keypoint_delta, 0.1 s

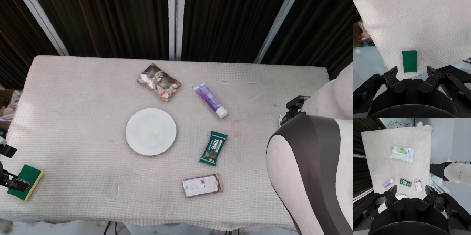R 234 514 154, 0 100 5, -6 5 -100, 85. L -463 750 118, 0 100 1, 91 1 -41, 85. Camera 848, 1 92 38, 100 -1 0

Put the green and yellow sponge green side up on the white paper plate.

L495508503503500501500501494
